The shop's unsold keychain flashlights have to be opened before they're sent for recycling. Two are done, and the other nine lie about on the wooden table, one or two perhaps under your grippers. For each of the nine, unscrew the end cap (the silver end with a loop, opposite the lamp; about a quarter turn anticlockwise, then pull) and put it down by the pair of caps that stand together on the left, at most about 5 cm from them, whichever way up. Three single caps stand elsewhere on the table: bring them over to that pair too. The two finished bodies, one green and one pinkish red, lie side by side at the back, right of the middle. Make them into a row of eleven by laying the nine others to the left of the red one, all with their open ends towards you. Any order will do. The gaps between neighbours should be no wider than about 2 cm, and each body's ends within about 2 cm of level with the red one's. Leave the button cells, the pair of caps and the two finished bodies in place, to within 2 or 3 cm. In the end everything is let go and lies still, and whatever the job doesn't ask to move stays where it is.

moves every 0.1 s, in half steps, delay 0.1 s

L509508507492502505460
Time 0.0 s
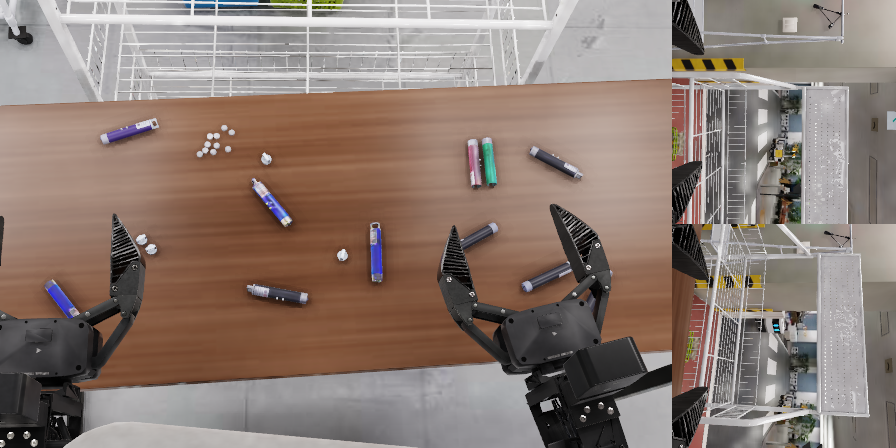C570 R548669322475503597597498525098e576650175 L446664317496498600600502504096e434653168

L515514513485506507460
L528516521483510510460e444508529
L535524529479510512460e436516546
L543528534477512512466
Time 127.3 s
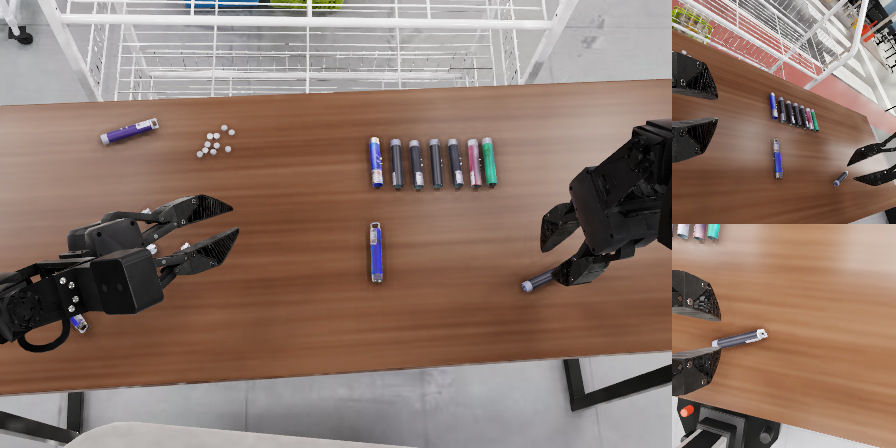C570 R572704315487599493528497404026e616583265 L483691320568552551524550417019e380623233

R515500493503472506500 L508498503512508503500
R512500495503476506500
R506498497500488504500 L500500504
R504498500
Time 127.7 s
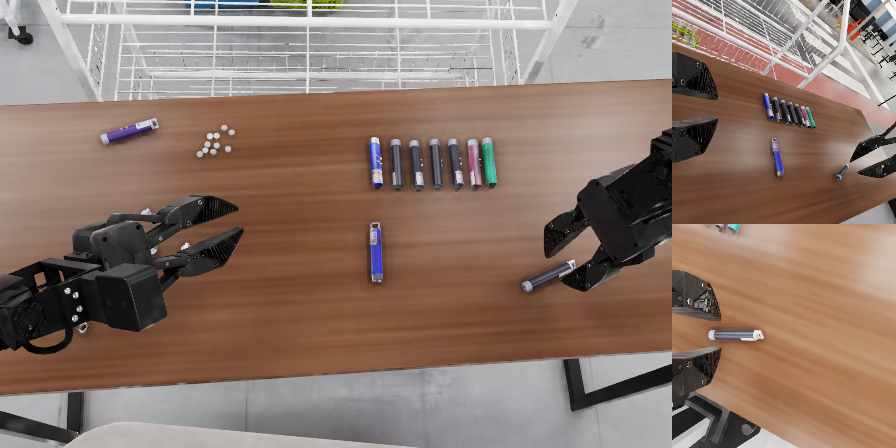C570 R575704313485598492544499410026e618583263 L484691320570550551521554419019e380624234

hold
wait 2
R502510500
R506522501
R508532501
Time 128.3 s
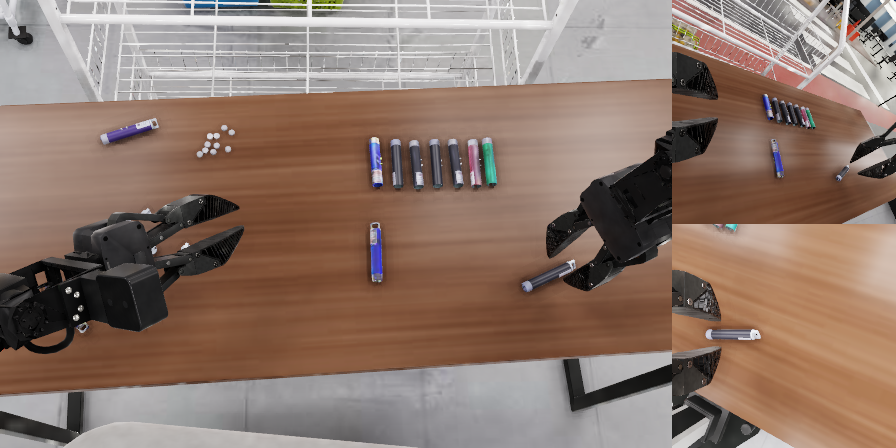C570 R576706314484598492544500410026e618584263 L484691321570550552521555419019e380624234

R506534499
R504532500500502500500
R502528500
R500520500e486498517
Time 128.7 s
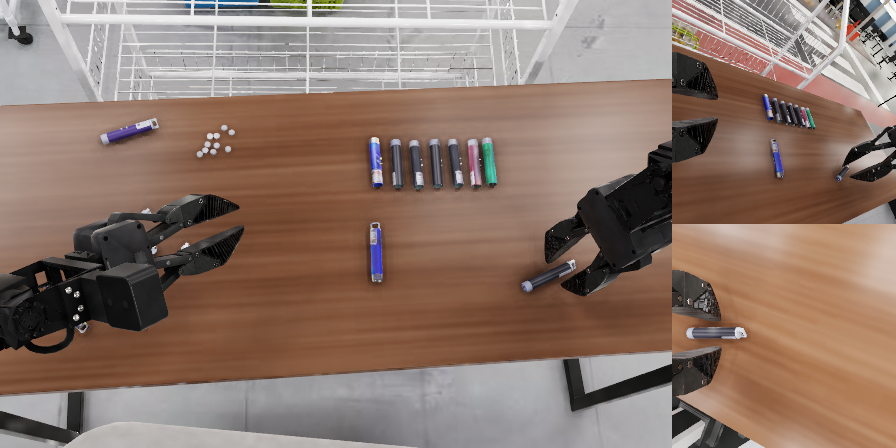C570 R577712314484598492543500410026e616586266 L484691321570550552521555419019e380624234

R496512500e487494515
R500504502500500498473
R500500502500500500473
R500500500500500500481
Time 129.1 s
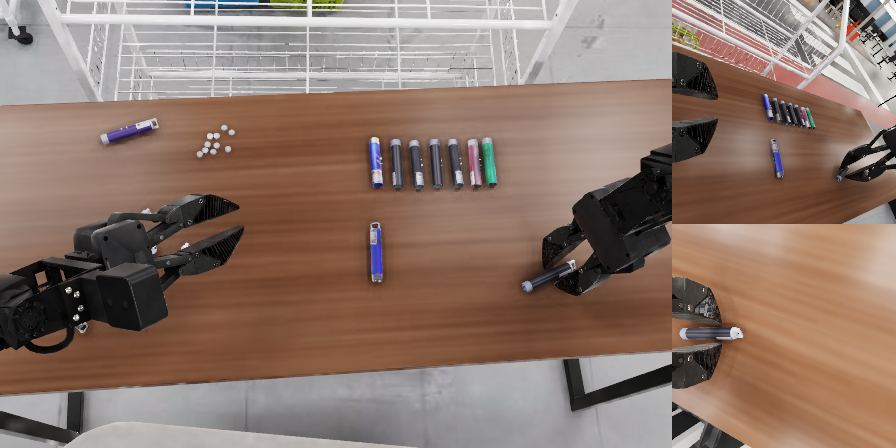C570 R576714314484598492543500410012e614586268 L484691321570550552521555419019e380624234

R502502498500500500488
R502502500500500500488
R502502500500500500488
R500486498
R500472498
R480462506500512500490
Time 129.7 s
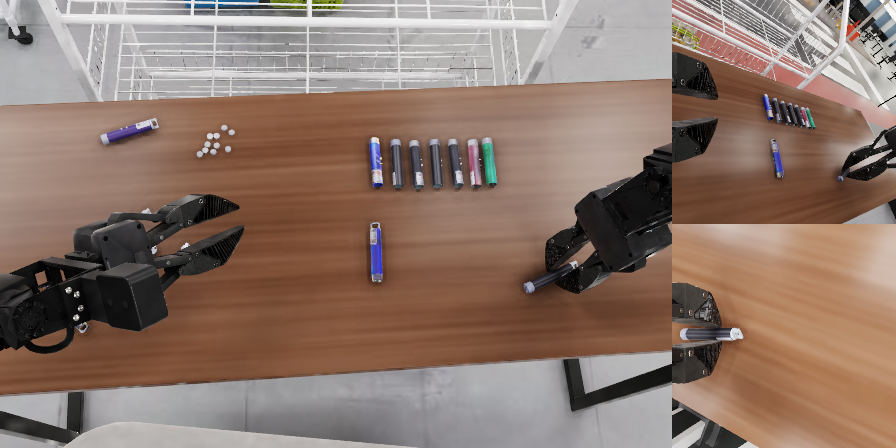C570 R576710313484598492541499409012e615584267 L484691321570550552521555419019e380624234

R465458511498524500490
R445466515496530502490
R437476518496534502490
R433486516494534503490
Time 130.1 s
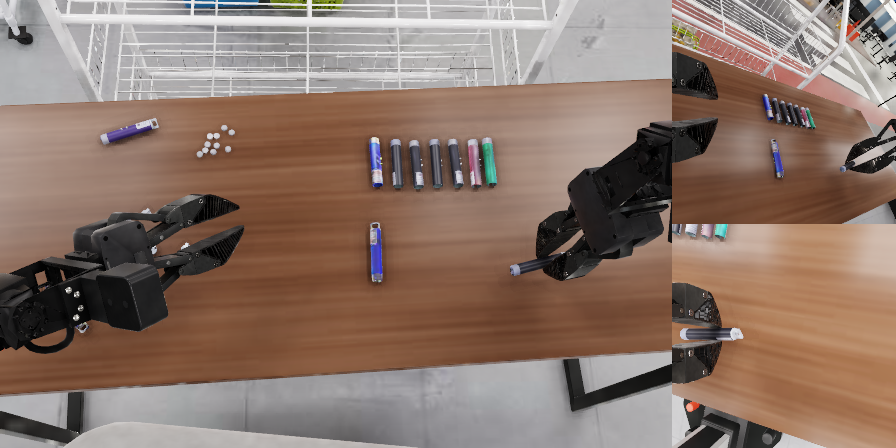C570 R568705316482598493520496402012e613582268 L484691321570550552521555419019e380624234

R435490514492534501490
R437492516494536501490
R437492518494536501490
R437494516492536501490e457500536
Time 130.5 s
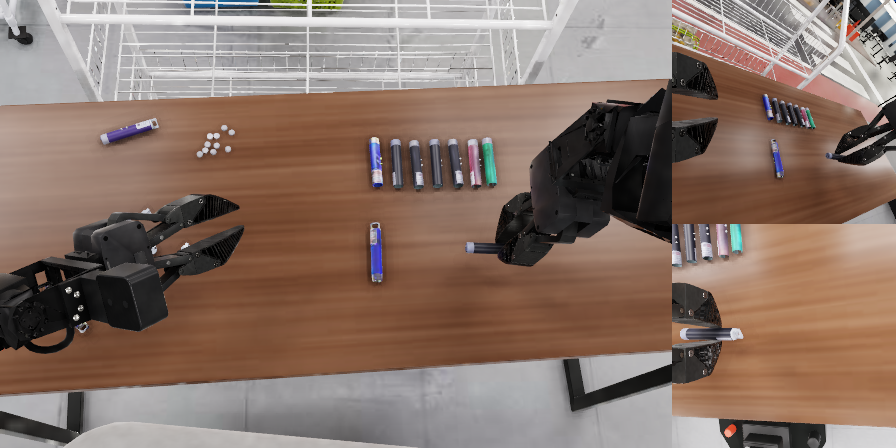C570 R555703318479598492492490401012e606582275 L484691321570550552521555419019e380624234

R436492520494536501490
R440492520494536501490
R437492518492536501490
R439494518492536501490
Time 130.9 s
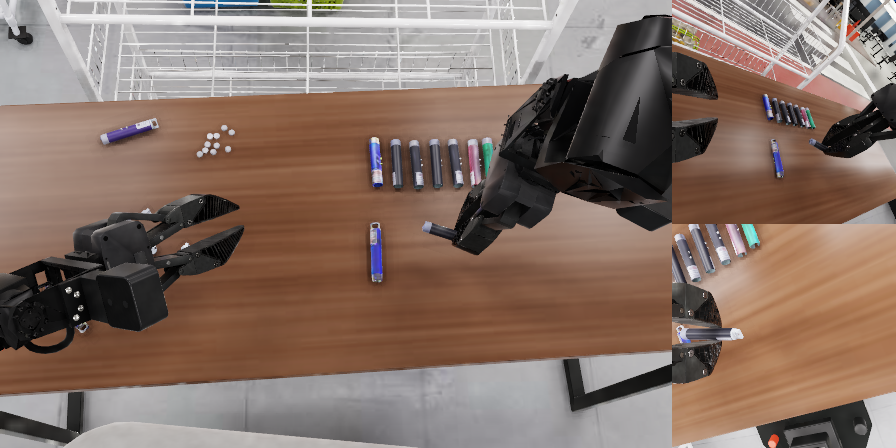C570 R542701321477597492465484408012e598584281 L484691321570550552521555419019e380624234

R438494520492536503490
R439494518492536501490
R440494520492536501490
R437492518490536503490
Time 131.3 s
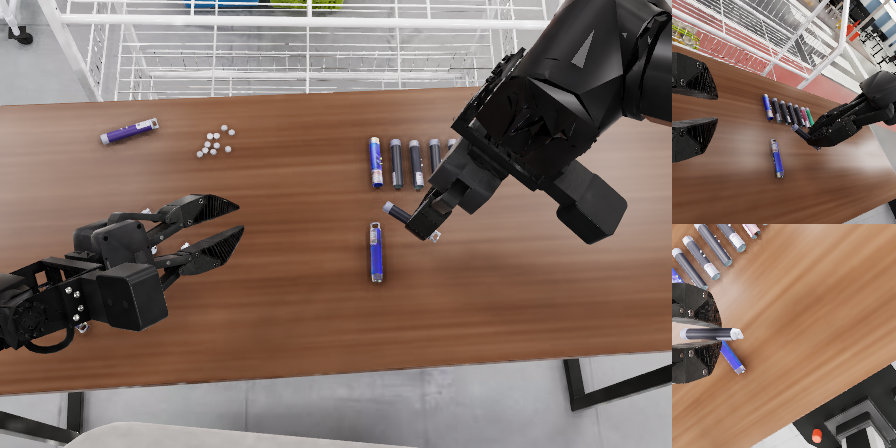C570 R529700324473596493441478422012e590587286 L484691321570550552521555419019e380624234

R439494518490536501490
R443496517490536501490 L506498501
R449496517490536501490 L512496503
R461496514490538501490 L516496502
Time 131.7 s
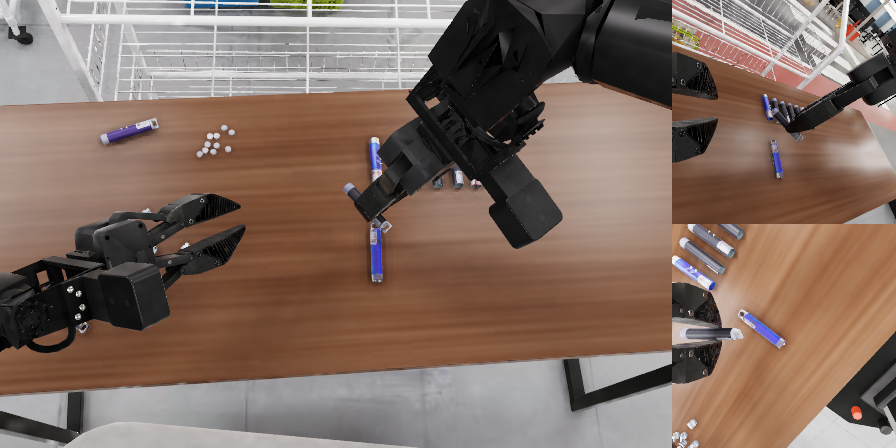C570 R518698327471595493422472444012e583590289 L485691321569550552521555419019e381624234

R463496511490536501490 L518496500500500502500
R471500511488536501490 L518496500
R473500509488536501490 L518494502502502500500
R481502508488536499490 L516496502
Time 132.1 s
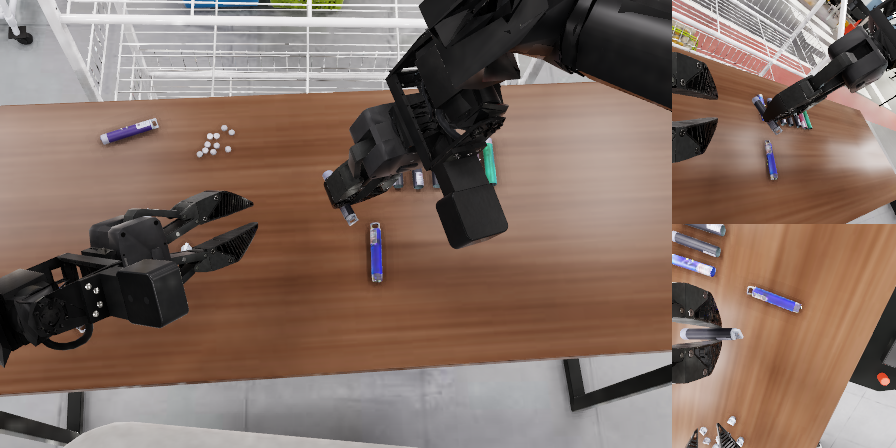C570 R511697329467594493411467470012e580593290 L489690321569550552520556419019e382626236

R480502504488536499490 L514500503502502502500
R484502503488536501490 L516500502
R486502499486536501490 L516500502
R488502501486536499490 L516502502
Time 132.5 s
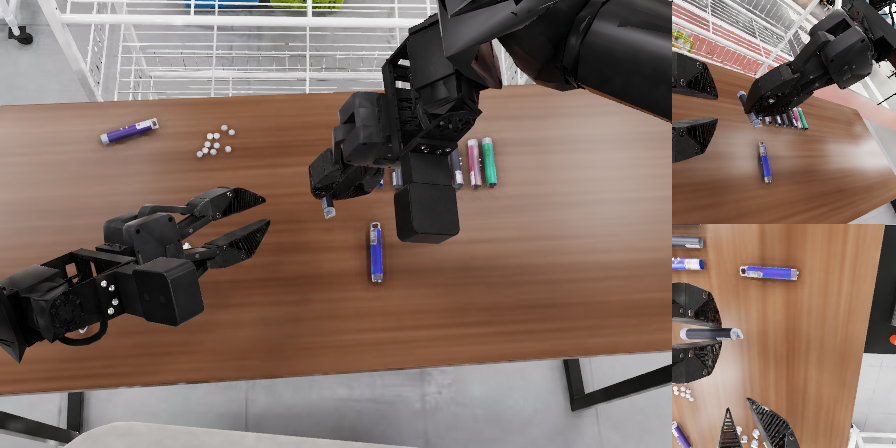C570 R507697331465593494406465499012e581594290 L492690322569550552519557420019e384627238

R486502499486534501490 L516502502500500502500
R490502499488530501490 L514504505502502502500
R490502499490526501490 L514504505
R492498497494514501490 L506506503
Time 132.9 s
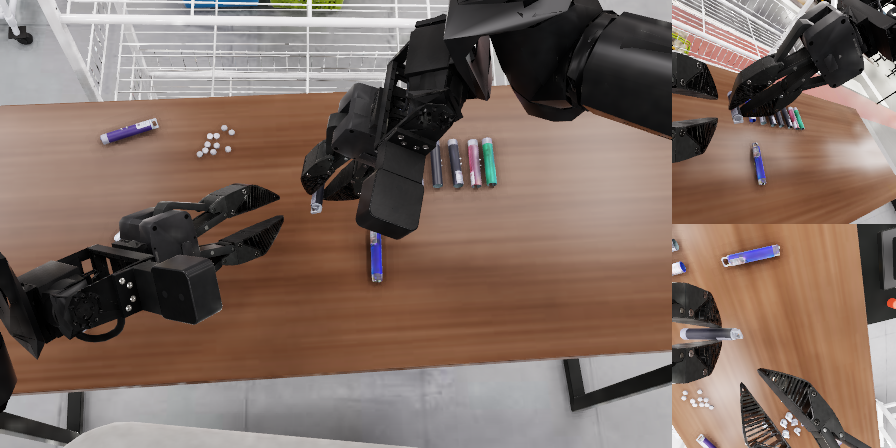C570 R504697332463593494409465524012e584596289 L495690323570550552518558420019e386629240

R498500496482542498490 L506506503
R498500498467580495490 L507508505
R499502492480550496490 L504506504
R497500488480548496490 L502506504
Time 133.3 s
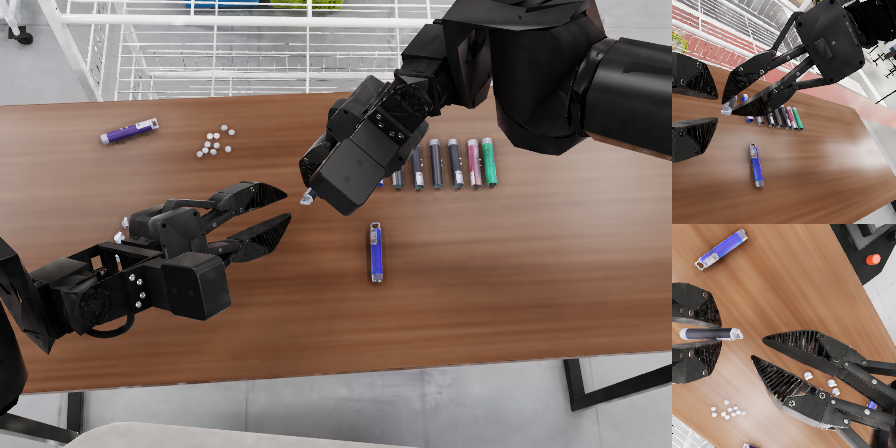C570 R504697332463593494428475565012e587596288 L497691324570549552518558420019e387630241

R498498496467578495490 L507508505
R497498492480548498490 L504508502
R493498495496508500490 L500504500
L498504500
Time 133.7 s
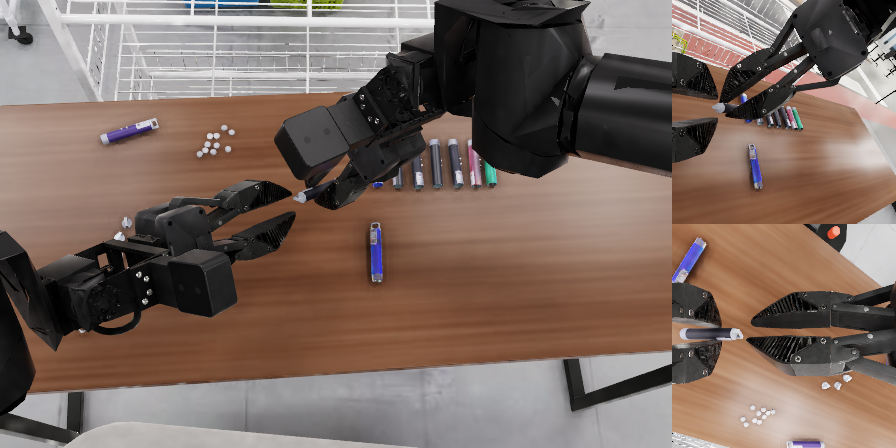C570 R504697331463593494448485584012e588596287 L498691325570549552518558420019e388631242

L498502500
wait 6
L502504502
L505506506
L509506507498498500500
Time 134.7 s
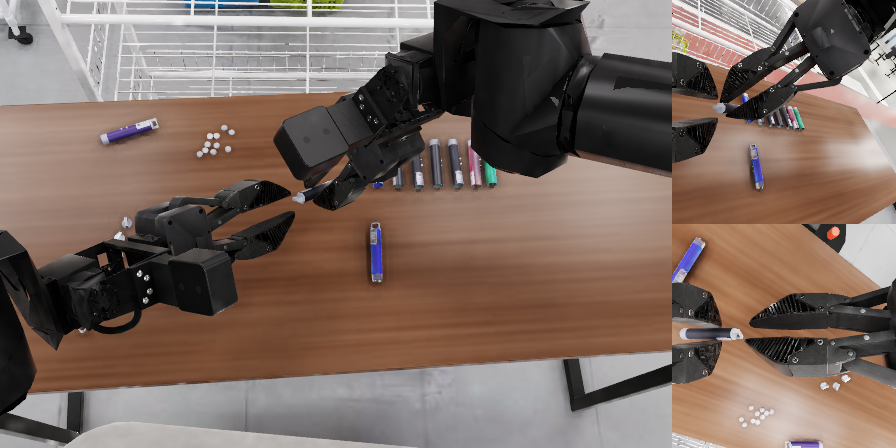C570 R504697331463593494448485584012e588596287 L498692326570550552518558420019e388631242

L509506507
L509506505
L507508507
L505504506500500500480
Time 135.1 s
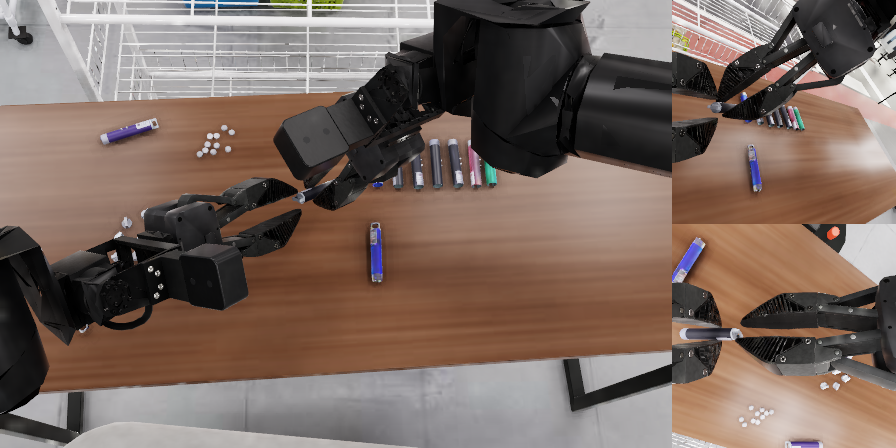C570 R504697331463593494448485584012e588596287 L500693327569550552519557420019e390632243

L500502502500500500480
L498502500500500500488
L498502500500500500490
hold
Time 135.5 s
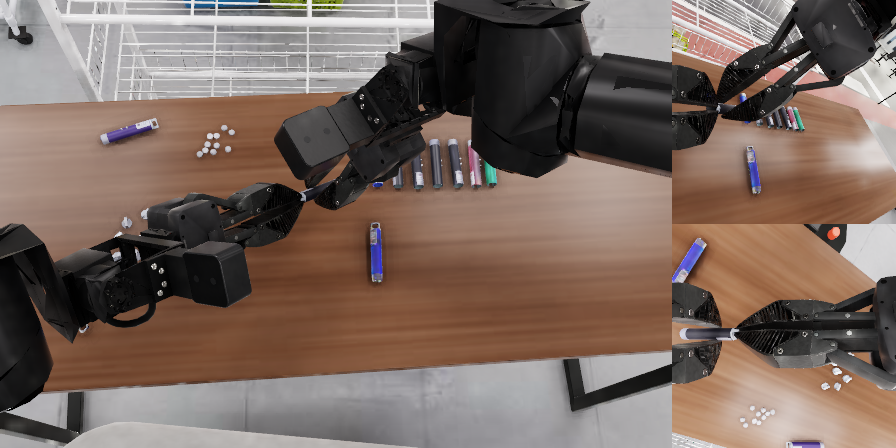C570 R504697331463593494448485584012e588597287 L500693327569550552519557420003e390633243

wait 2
L500502500468476475498
L500502500435452452498
L500502500427446447498
L500502500427446445498
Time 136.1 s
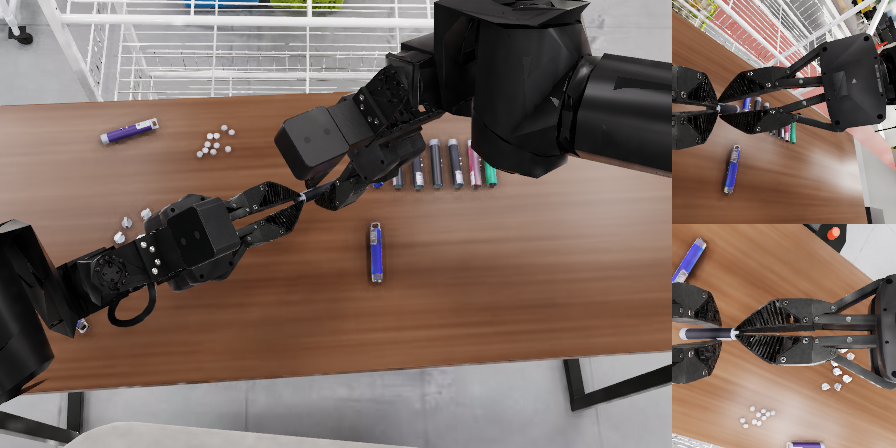C570 R504697331463593494448485584012e588597287 L500693327569550552557505418002e392637240

L500502502427446445498
L500502502427448445498
L500502500427448445498
R500500500 L500502500427446445498
